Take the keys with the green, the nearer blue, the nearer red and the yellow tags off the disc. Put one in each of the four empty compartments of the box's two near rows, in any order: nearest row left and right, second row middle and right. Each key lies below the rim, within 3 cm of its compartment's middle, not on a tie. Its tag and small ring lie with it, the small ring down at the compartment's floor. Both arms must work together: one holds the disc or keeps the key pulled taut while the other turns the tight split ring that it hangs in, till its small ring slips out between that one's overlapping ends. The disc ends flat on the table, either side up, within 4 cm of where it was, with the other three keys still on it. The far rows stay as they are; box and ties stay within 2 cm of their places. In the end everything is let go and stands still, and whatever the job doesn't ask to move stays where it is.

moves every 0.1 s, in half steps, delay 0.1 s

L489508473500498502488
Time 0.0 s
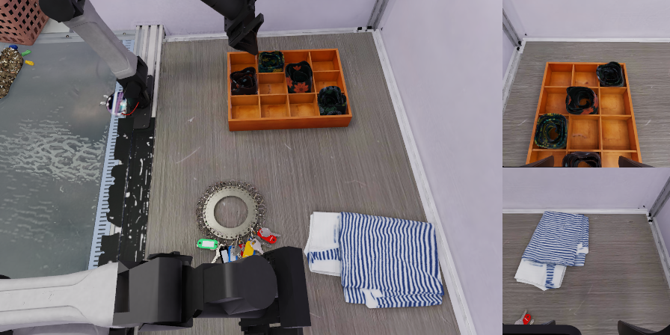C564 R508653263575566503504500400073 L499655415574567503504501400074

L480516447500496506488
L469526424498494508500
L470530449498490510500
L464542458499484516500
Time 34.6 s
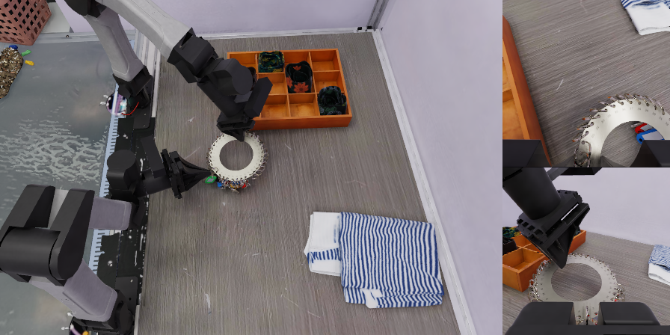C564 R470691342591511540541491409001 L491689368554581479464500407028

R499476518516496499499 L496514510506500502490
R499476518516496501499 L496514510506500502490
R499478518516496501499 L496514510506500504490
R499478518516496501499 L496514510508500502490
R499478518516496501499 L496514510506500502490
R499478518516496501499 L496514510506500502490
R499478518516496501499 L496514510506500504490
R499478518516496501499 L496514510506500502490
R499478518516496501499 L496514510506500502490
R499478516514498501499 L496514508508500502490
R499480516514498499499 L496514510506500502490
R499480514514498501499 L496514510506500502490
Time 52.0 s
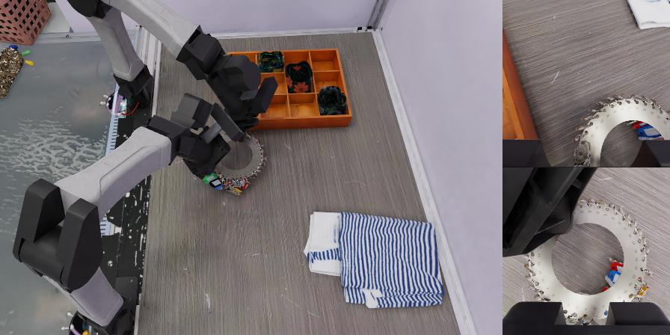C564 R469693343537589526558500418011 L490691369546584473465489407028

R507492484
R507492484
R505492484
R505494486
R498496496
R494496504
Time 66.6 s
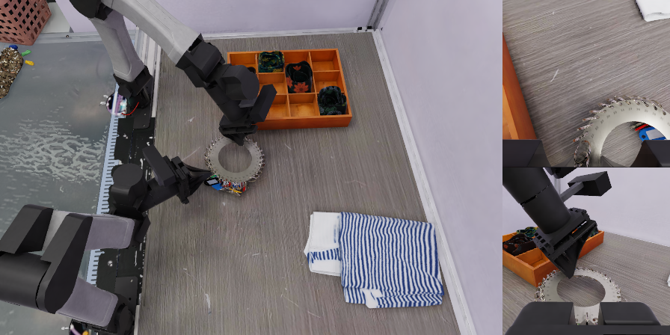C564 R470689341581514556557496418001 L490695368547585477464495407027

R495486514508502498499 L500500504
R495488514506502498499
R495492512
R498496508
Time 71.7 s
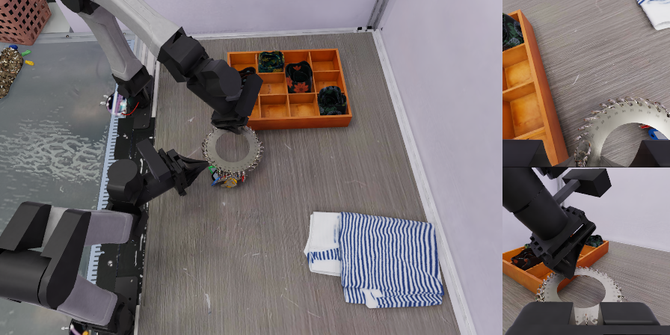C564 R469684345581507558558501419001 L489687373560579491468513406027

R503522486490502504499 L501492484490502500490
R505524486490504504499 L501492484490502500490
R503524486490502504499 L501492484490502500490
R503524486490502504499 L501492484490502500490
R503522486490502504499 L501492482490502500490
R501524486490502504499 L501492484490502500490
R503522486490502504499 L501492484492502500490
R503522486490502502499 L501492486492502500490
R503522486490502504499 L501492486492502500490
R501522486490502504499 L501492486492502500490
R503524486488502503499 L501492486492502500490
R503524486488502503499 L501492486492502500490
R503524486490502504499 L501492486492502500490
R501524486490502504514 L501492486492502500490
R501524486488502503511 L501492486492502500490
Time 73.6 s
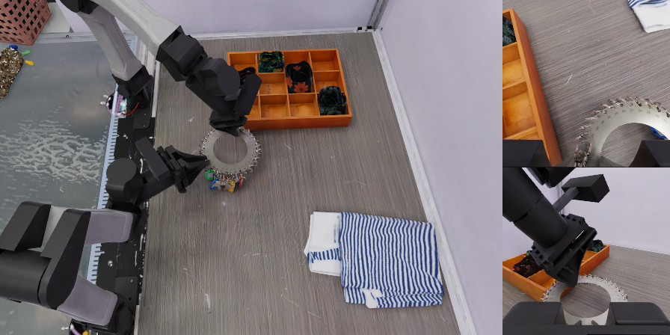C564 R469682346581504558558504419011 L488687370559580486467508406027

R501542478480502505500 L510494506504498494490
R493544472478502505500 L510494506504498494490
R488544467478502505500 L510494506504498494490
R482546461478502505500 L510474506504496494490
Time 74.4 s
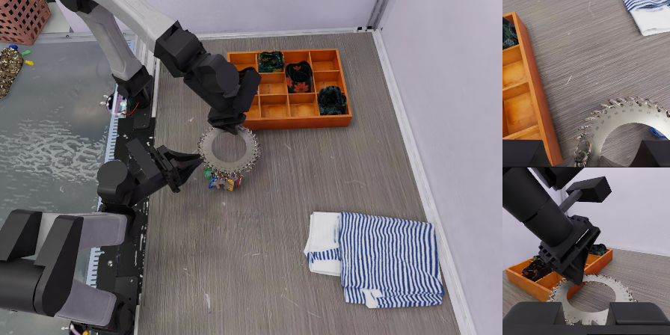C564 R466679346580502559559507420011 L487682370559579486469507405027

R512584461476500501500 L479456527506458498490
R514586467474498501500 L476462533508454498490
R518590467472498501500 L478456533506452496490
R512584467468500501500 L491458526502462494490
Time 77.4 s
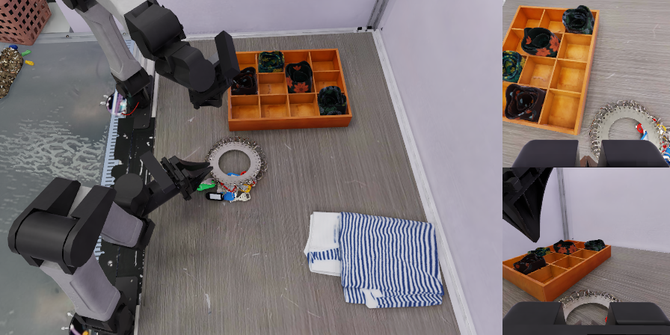C564 R471688345580499560560506420011 L477666375560578519519509402000

R501552478474502505500
R501552478474502505500
R501554476474502505500
R501554476474502505500
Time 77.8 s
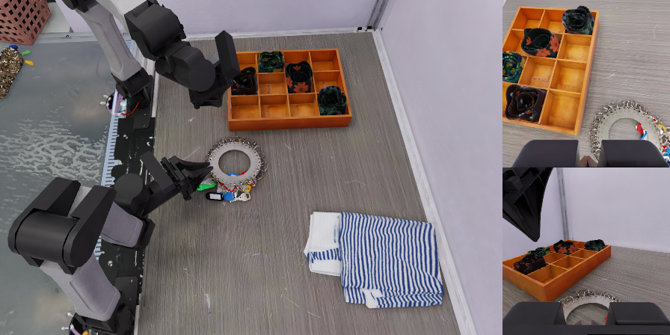C564 R471688345580499560560506420011 L477666375559578519519510402000

R501554478474502505500
R501554478474502505500
R501554478474502505500
R501554478474502505500
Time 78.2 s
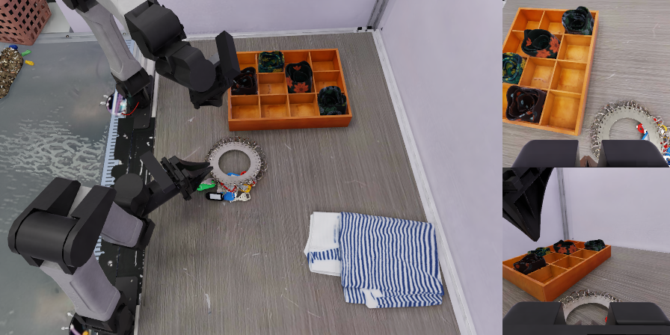C564 R471688345580499560560506420011 L477666375560578520518510402000

R501554478474502505500
R501550478476500503500
R501542480480500503500
R499530484486500503500
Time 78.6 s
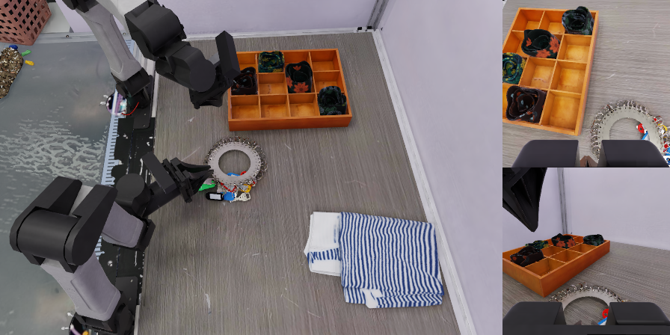C564 R471691344580503560560502420011 L477666375560578520518511402000

R498520490490500502500
R498518492492500502500
R498516492492500502500
R498516492492500502500
R498514492492500502500
R498514492492500502500
R489506483481494513500
R481496475473490525500
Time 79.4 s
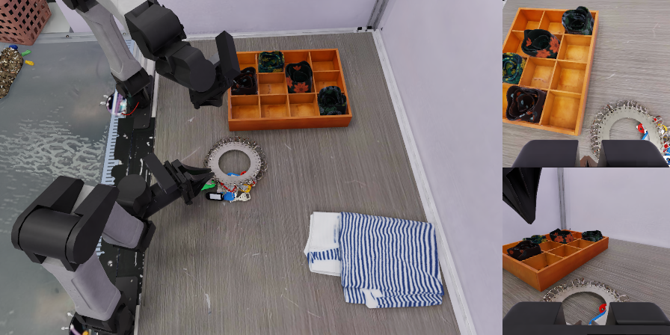C564 R471693343580506560560500420011 L477666375559578520518511402000

R474484467466486536500
R468494462462484542500
R464526460448482548500
R460552454440480551500
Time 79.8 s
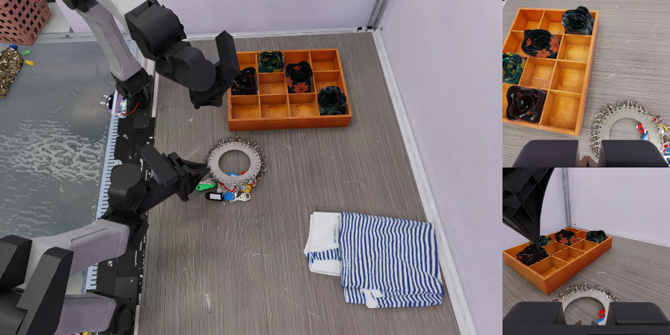C564 R470682341576514563563503423011 L477666375560578520518511402000

R461568442436480551500
R463568434436482551500
R463562432440484549500
R463550434444484547500
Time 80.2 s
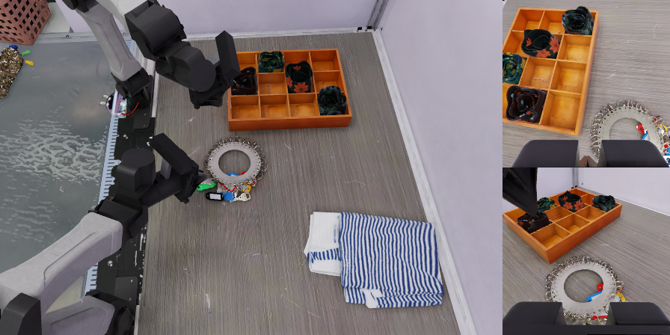C564 R467685336564546561570498429011 L477666375560578520518511402000

R463540436448484546500
R465536436448484546500
R465538434448484546500
R463536432446482546500
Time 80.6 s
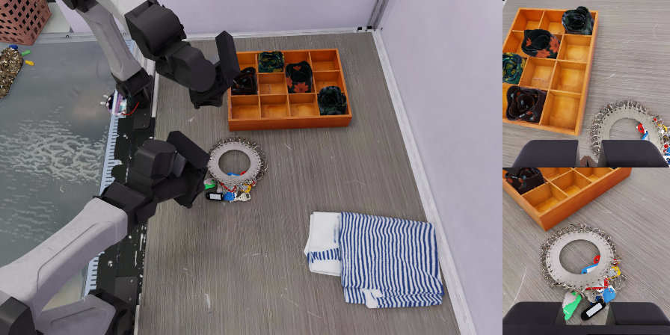C564 R466688330549570552574497433011 L477666375560578520518511402000

R463532432448482544500
R463524432450482544500
R465520434450484542500
R465518434452484542500
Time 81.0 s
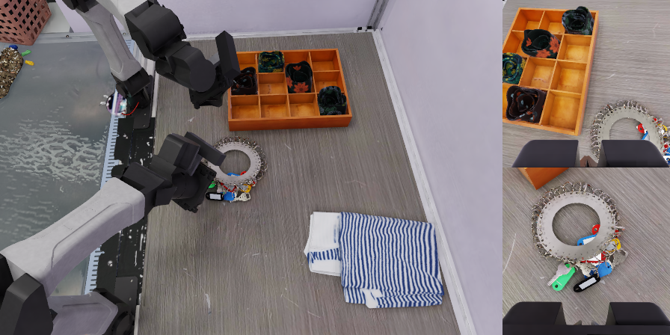C564 R465691323532588535579497438011 L477666375560578520518511402000

R469518444450486540500
R470520449450488540500
R474520459450490538500
R476518461450492536500
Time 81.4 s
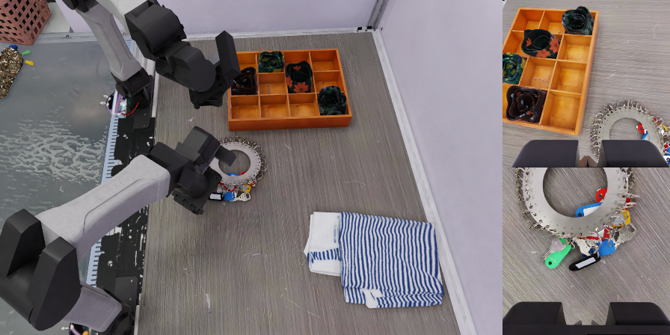C564 R463695318513598515583498444011 L477666375560578520518511402000

R480514463452494534500
R482510467457494530500
R483504469463496524500
R483502469465496524500
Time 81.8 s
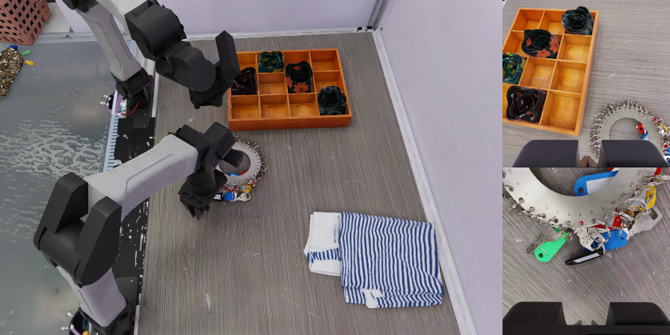C564 R462699316498600493585498447011 L477666375560578520518511402000

R485500471465496522500
R489502475467496522500
R489498479475498515500
R491492482484500509500
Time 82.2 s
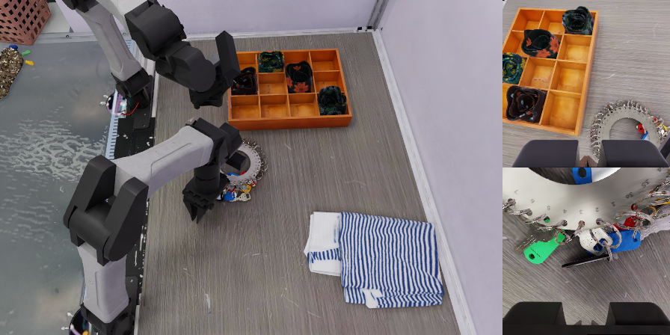C564 R461701314488597479586499449011 L477666375560578520518511402000

R491486484492500506500
R494486490496500504500
R496488494
R498490494
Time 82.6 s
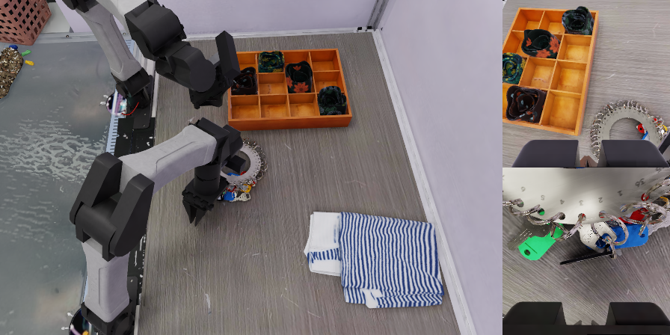C564 R460701313486596475586500449011 L477666375560578520518511402000

R498490496
R500490496
R500490496
R498490496
R498490496
R500490496
R500490496
R500490496
R500490496
R500492496
R498492496
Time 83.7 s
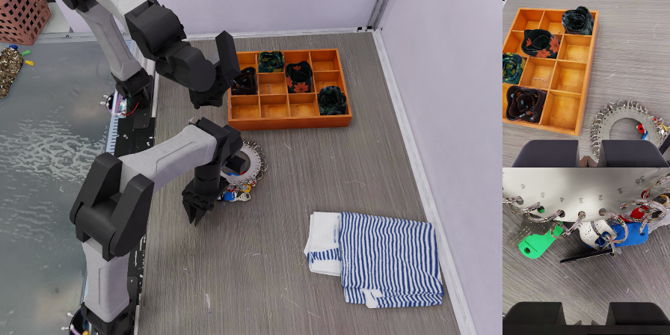C564 R460700313485595474586500449011 L477666375560578520518511402000

R498494498
R498496498
R498496498
hold
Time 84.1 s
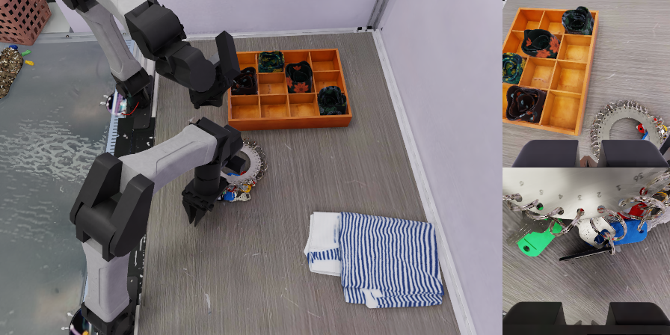C564 R460700312485595474586500449011 L477666375560578520518511402000

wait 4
R495486488510502490500
R489474475523506483500
R486462465533508478500
R489456469541510472500
R495466480541510472500 L505524482498508502500
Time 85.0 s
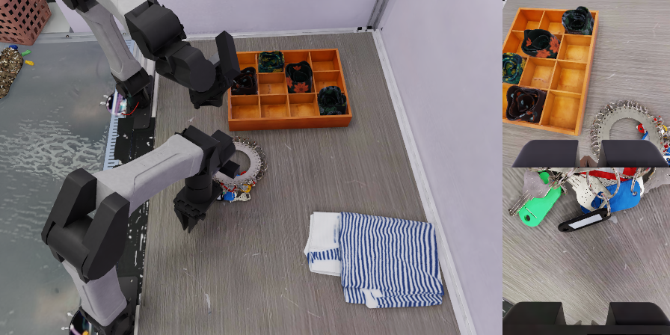C564 R457695306490598482585499448011 L477666375560578520518511402000

R495478484537510476500 L512548465496516504500
R496486490529508481500 L514562455494520506500
R498488492529508481500 L515576445494526508500
R500484494531508481500 L517576437490530508500
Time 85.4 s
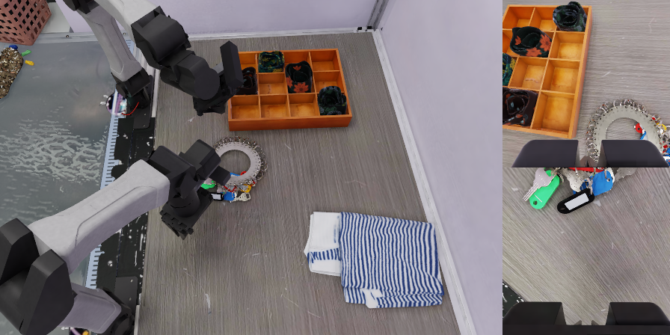C564 R456690302503600500583498445011 L479672372559579517514511402000

R500484494529508483500 L517566437488530505500
R510480504529508483500 L517568435488530505500
R517482513529506481500 L517570431486530503500
R519488517525504483500 L515566435488530503500
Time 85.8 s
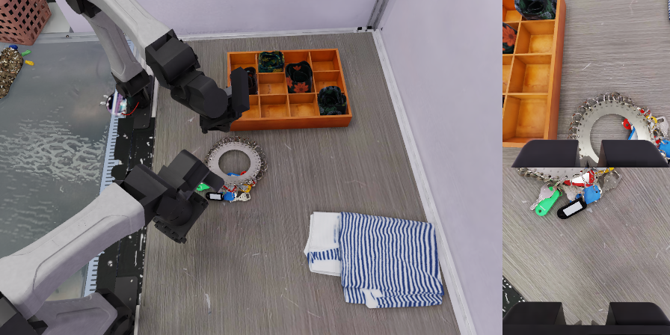C564 R456686300513598514581498442011 L481682365557582508502508400000

R527482519529504479500 L511570438488528505500
R533476524533504478500 L511570440488528503500
R539472526537504474500 L504566454490520502500
R541468530539504472500 L495560470492514502500
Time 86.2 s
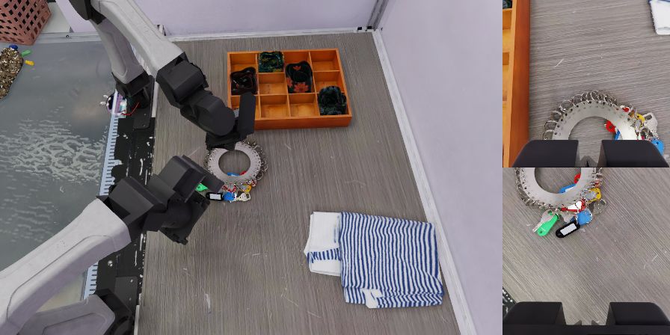C564 R460682302524593527579498439011 L483693358555583499491505400000

R541468532539502472500 L491550480494510500500
R541466532539502472500 L493548484494508500500
R531478525529500479500 L487544483496506500500
R519488521519498487500 L481542485496506500500
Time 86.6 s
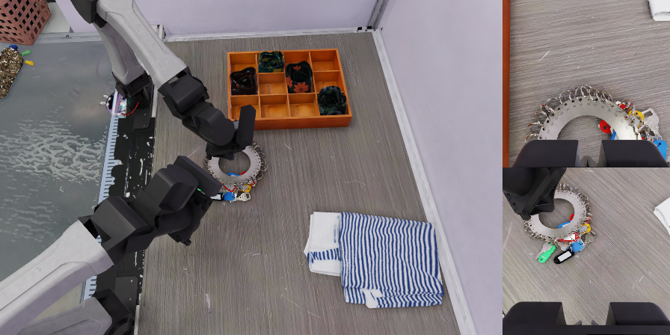C564 R466677304537582543577499436011 L482700356555583496488503401000

R509500516510498494500 L471530485
R502506510 L467520486
R500508506 L465510486
R498510504 L465504488
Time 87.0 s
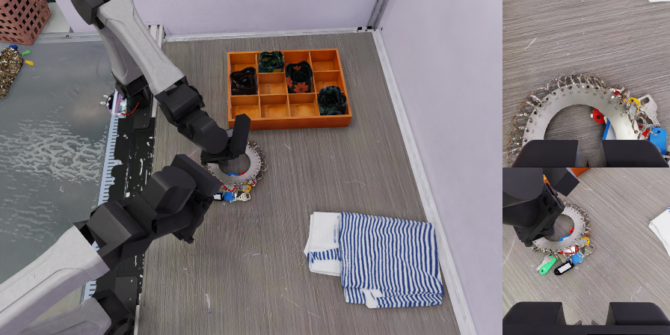C564 R468675306540578547577499436011 L478704354554584494484503401000

R498508504 L464500492496496498500
R498508504 L462498494496496498500
R498508502 L460496496
R498508502 L458498498
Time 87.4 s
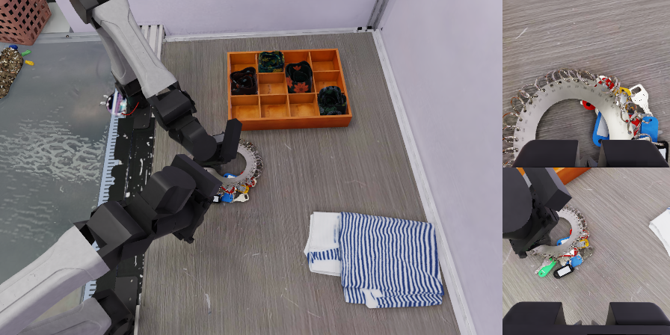C564 R468675306540578547577499436011 L474705351555583493484503401000

R498508502 L458496502
R498508502 L458494504
R498508502 L471476511
R500506502 L485460513
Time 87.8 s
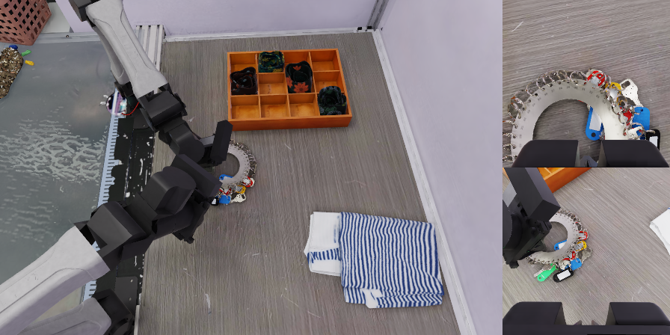C564 R468675306540578548577499436011 L469704349556583493484502401000

L500454534
L512448545
L515456563
L511470567
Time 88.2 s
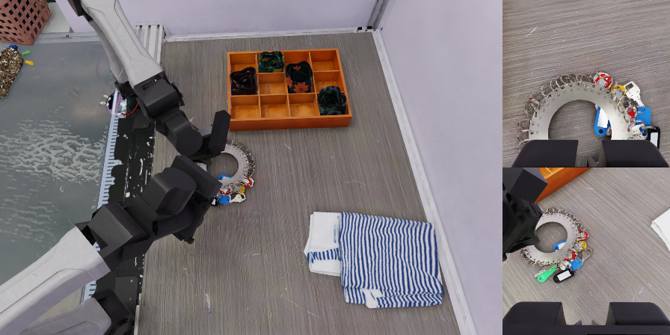C564 R468676307540578548577500437011 L470697353556583494486502401000

L501486560502504504500
L490502544504508506500
L486506537504508508500
L488504533502508506500
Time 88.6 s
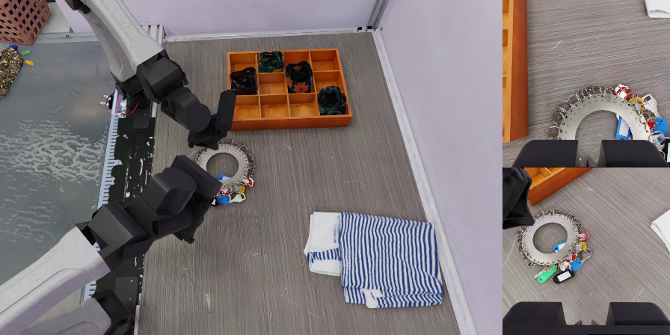C564 R468676307540578548577500437011 L473693361557582494488501401000

L490502534502506506500
L491500530502506504500
L489502526502506504500
L489504526500506504500
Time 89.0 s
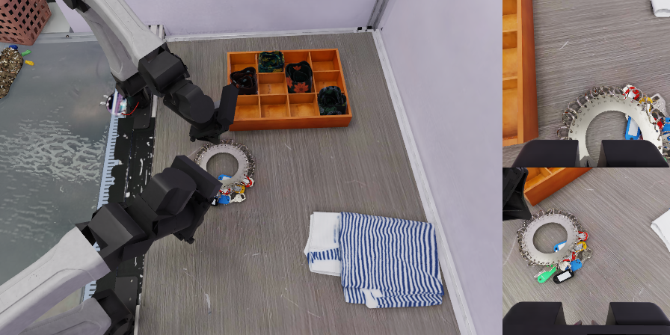C564 R468676307540578548577500437011 L474692365557582494487502401000

L489504528500504504500
L489504528500504504500
L489504518500504504500
L487506511500506506500
